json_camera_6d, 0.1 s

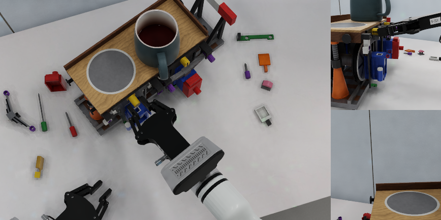R -51 -6 822, -61 -65 45, 78 -60 19, 23. L -128 162 870, 61 -59 53, 76 62 -19, 20. Camera 922, 0 -30 -96
{"right": {"position": [-0.051, -0.006, 0.822], "rotation": [-0.145, -0.468, -0.872, 0.779, -0.598, 0.191], "gripper": 0.023}, "left": {"position": [-0.128, 0.162, 0.870], "rotation": [0.216, -0.521, -0.826, 0.761, 0.620, -0.192], "gripper": 0.020}}

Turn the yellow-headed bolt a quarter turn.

{"right": {"position": [-0.051, -0.006, 0.822], "rotation": [-0.146, -0.468, -0.872, 0.779, -0.598, 0.191], "gripper": 0.021}, "left": {"position": [-0.128, 0.162, 0.870], "rotation": [0.216, -0.521, -0.826, 0.761, 0.620, -0.193], "gripper": 0.020}}
